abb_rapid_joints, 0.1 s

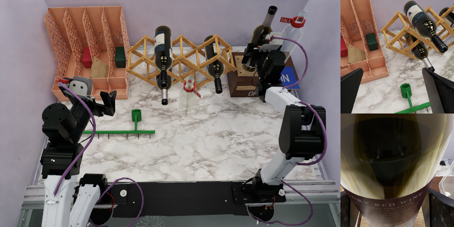R joints -3 99 62 35 -1 0, 537 -321 223, 100 -2 -4, -2 -100 0, 74. L joints -4 33 51 -19 13 0, 250 253 347, 96 -27 -2, -27 -96 0, 86. Camera -170 42 941, 49 -1 -87, -1 -100 0
T_ROB_R: MoveAbsJ [-3.2,99.1,61.9,35.5,-0.9,0.0], vmax, fine, tool0;
T_ROB_R: g_MoveTo 73.8;
T_ROB_L: MoveAbsJ [-4.0,33.2,51.3,-19.0,13.4,-0.1], vmax, fine, tool0;
T_ROB_L: g_MoveTo 86.2;

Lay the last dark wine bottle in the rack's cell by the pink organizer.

T_ROB_R: MoveAbsJ [-2.2,89.2,62.9,27.6,-2.9,-4.2], vmax, fine, tool0;
T_ROB_R: g_MoveTo 32.9;
T_ROB_L: MoveAbsJ [3.5,41.6,61.8,-28.0,42.4,7.4], vmax, fine, tool0;
